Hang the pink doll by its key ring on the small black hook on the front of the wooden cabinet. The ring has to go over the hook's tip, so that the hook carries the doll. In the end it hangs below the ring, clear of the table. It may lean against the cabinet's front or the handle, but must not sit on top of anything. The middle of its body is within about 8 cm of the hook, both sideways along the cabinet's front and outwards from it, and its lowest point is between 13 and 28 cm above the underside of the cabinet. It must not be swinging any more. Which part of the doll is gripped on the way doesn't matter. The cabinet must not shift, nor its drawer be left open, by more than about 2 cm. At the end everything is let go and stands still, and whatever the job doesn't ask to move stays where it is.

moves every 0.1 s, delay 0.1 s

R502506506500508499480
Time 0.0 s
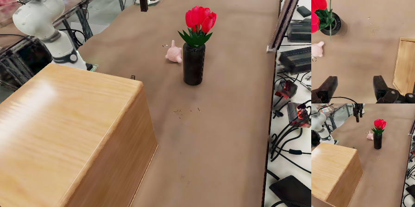C548 R489559409495600499469497405063e380489453

R504511513499516498480
R507520524499523497480
R508526535499525497492
R505520531499519497500
R503519534500519497500
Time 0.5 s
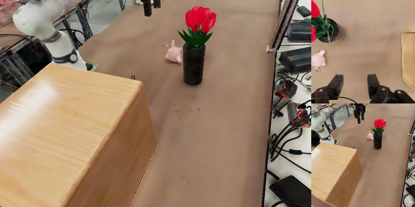C548 R493567415496600498448496415043e380489454

R502518535500521496500
R500512529500517496500
R500514534500518496500
R500515538500521495500
R499511532501517496500
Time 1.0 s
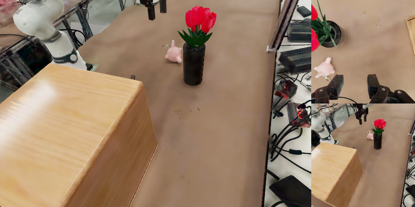C548 R496574425498600497429497429043e380489455

R499514536501519496500
R500515537501521495500
R499511531501517496500
R499513535501518496500
R500515538502521495500
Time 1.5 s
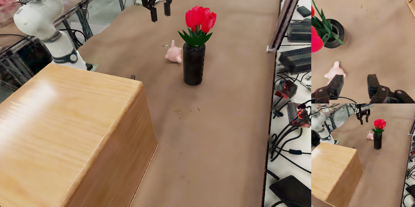C548 R498582436501600496415499447043e380489457

R500511531502518496500
R500514534502519496500
R501516536502521496500
R501512530502517496500
R502516533502519496500
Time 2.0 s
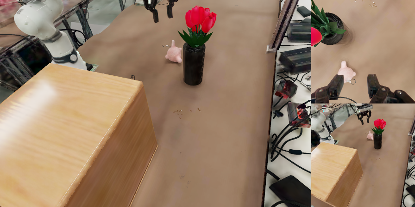C548 R500589447504600496405502469043e380489458

R504520535502521496500
R504516528502517497500
R505521531502518497500
R507524532502521497500
R507520525502517497500
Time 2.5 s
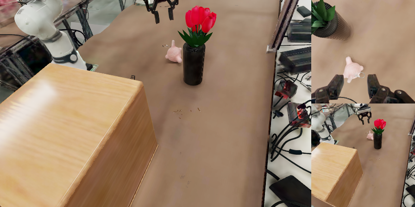C548 R501595457507600496401507492043e382490460

R508524527502519497500
R509527528502521497500
R507522522501517497500
R508526523501518497500
R509530523501520497500
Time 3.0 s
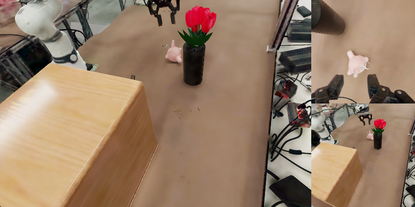C548 R504605467509600498402510516043e386491460

R507524517500516497500
R507526517500516498500
R507525514500515498500
R507523513501515498500
R506520511501512498500
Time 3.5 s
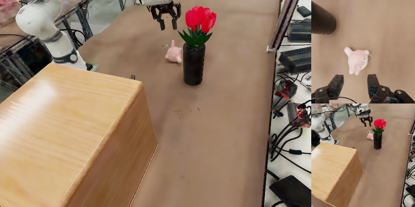C548 R506615473511599497408511537043e392492461

R505517508500511498500
R504514506500510498500
R503512505500509498500
R503510504500508498500
R502510503500507498500
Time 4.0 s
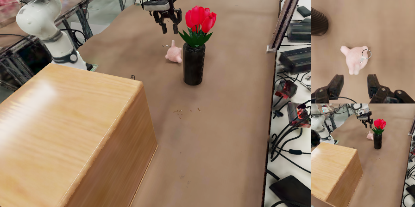C548 R508621475512599497413512548043e396494461

R502509503500507498500
R502509503500507498500
R502507502499506498500
R502505502499504499500
R501502501
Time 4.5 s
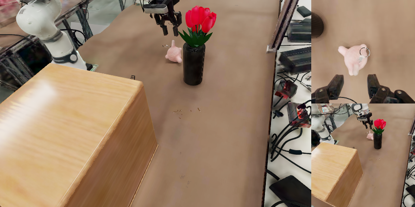C548 R508624476513599497417513555043e398494461

hold
hold
hold
hold
hold
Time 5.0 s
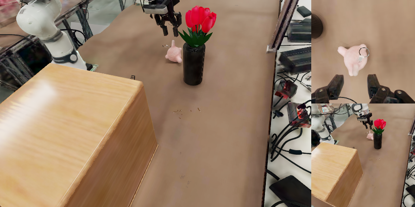C548 R508624476513599496418513556043e398495461

hold
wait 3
R502507498
R505515496
R506523496
R505528497
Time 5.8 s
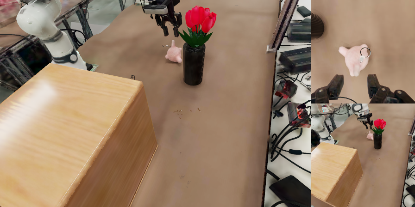C548 R509626475514599495418514555043e400495461

R505527499
R504522500
R504517500
R504512500
R504510501
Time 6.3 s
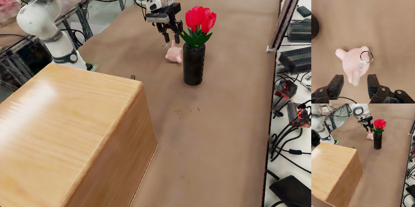C548 R510634474514599496418514555043e405498460

R504510501
R505510501
R505511500
R505508500
R505506500
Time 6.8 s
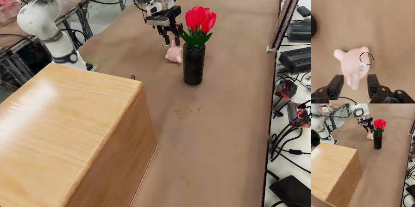C548 R510637474514599496418514555043e407499460

R505503501
R504501501
R504501501500500501493
R504501501500500501493
R503501501500500501494
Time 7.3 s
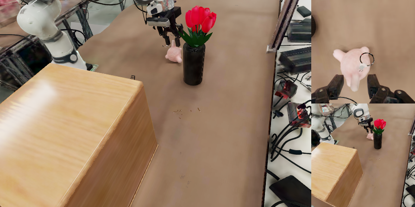C548 R511638474514599496418514555036e408499460

R502501500
hold
hold
hold
hold
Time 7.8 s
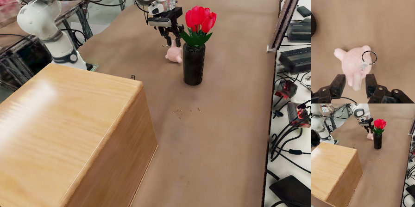C548 R511638474513599496418513556036e409500460

hold
hold
R499500501500500500463
R499500501500500500463
R499499501500500500464
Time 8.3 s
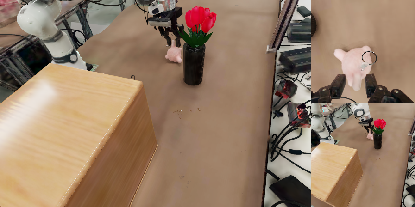C548 R511638475513599496418513555025e409500460

R499499500500500500475
R499499500500500500484
R499499500500500500488
R499499500500500500489
R499499500501500500489
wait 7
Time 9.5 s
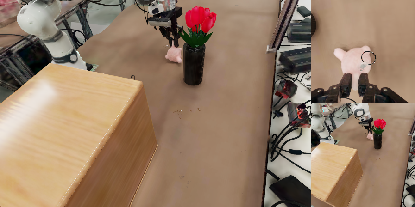C548 R511638475513599496418513556011e409500460

hold
hold
hold
hold
hold
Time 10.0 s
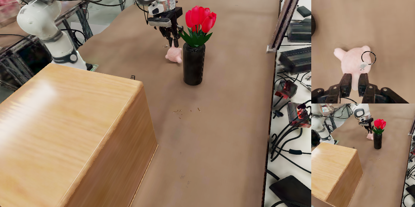C548 R511638475513599496418513556011e408500460

R495488500
R490476499
R483459487499498500490
R475446475499497501490
R470441460499494502490
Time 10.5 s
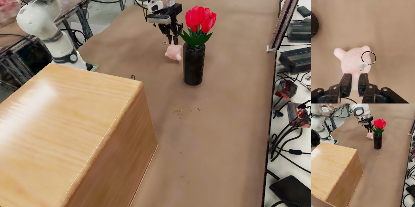C548 R510630473513599497417512554011e402497460

R468442451499492503490
R469448445499491503490
R472454442500491503490
R477464446500492503490
R481471451500493502490
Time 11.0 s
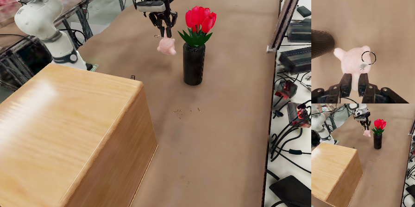C548 R500610453509600499411509544011e386491458

R484476457500493502490
R489484472500495502490
R490484471500496502490
R492482468501495502490
R492479461501495502490
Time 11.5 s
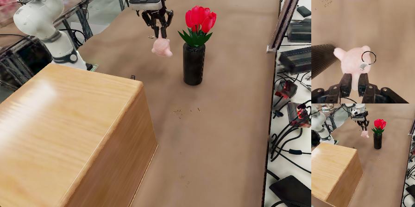C548 R495604440506600500407506537011e380489457

R495481468501496501490
R496480466500496501490
R495480465500496502490
R494479460501495502490
R497483467500496502490
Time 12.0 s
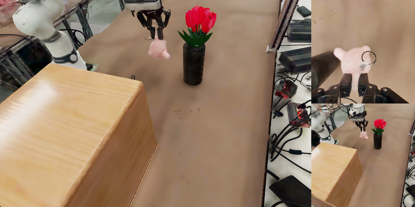C548 R491597428504600501405504530011e378489456

R497483464501496502490
R497482463500496502490
R496481457501495502490
R498485465500497502490
R499486463501496502490
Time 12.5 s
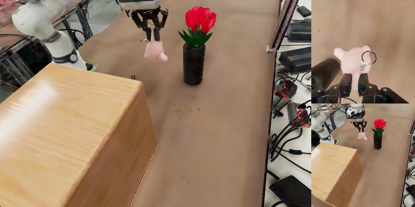C548 R488591415503600502403502523011e377489454

R499487461501496502490
R499486454501495503490
R502490462500497503490
R504492459500497503490
R505493457500496503490
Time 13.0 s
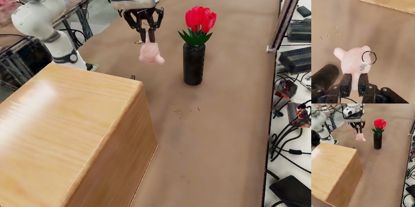C548 R485585403502600504401501516011e377489452

R503492450501495504490
R504495458500497503490
R505494455501497503490
R505495454501496503490
R504493449501495504490
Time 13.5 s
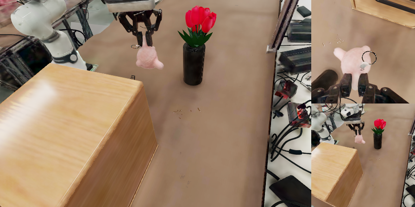C548 R483581391500600505400499509011e381490449

R505496457500497504490
R506496455500497504490
R507497454500496504490
R506497452501496503490
R506498455500497503490
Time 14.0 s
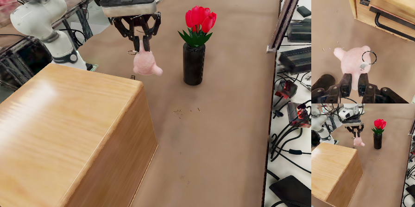C548 R481578377498600506400497501011e387492444

R507501458500498503490
R508502464500498504490
R508503469500498504490
R508503472500499503490
R508504474
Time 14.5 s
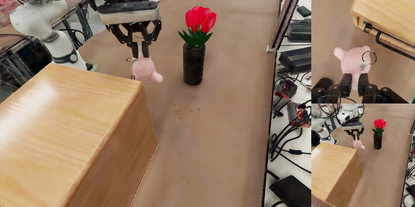C548 R482577367496600508400496496011e392495439

R507504476499500503490
R505504477499500503490
R505503478499500503490
R505504478
R505504480
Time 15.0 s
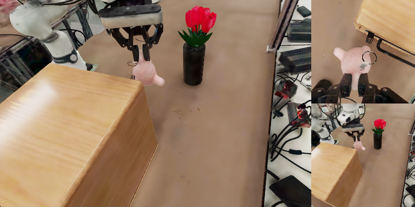C548 R482577364495600508400496494011e395496437

R505504483
R505505486
R504505488
R504505488
R504504488
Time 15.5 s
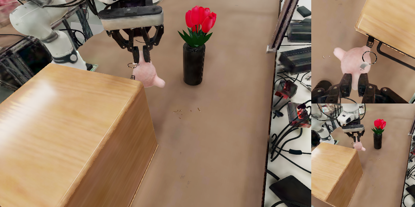C548 R482577362495600508400495494010e397497436

R504504489
R504503492
R503502496
hold
R499498501
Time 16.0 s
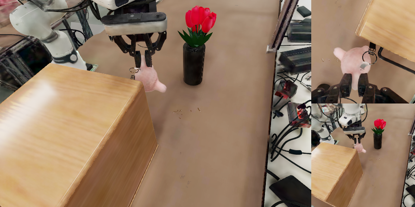C548 R484579359493599508400494495010e399499434

R498497502
R497498502
R497499502
R497499502
R497499502
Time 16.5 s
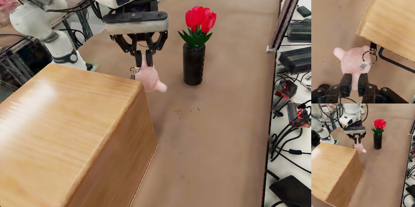C548 R484578359493600507400494496010e399499434

R497499501
R497499501
R497499501
R497499501
R497500501
R497501501
R497501501
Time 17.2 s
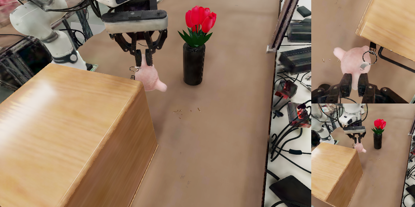C548 R484577360493600507400494496010e399499435

R498501501
hold
hold
hold
R502500499
